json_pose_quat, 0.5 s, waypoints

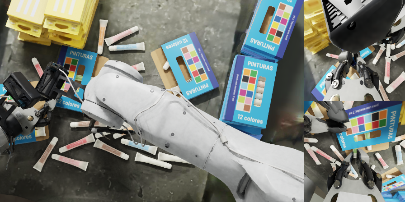R 387 153 20, 9 28 -96, 95 -31 0, 8. L 388 232 41, 70 -58 -42, -64 -77 -1, 0. Camera 234 4 1051, 16 2 -99, 13 -99 0
{"right": {"position": [0.387, 0.153, 0.020], "rotation": [0.089, -0.799, -0.582, -0.120], "gripper": 0.008}, "left": {"position": [0.388, 0.232, 0.041], "rotation": [0.181, 0.790, -0.289, 0.509], "gripper": 0.000}}

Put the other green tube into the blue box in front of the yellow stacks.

{"right": {"position": [0.378, 0.129, 0.018], "rotation": [0.103, -0.797, -0.578, -0.141], "gripper": 0.016}, "left": {"rotation": [0.180, 0.791, -0.289, 0.508]}}
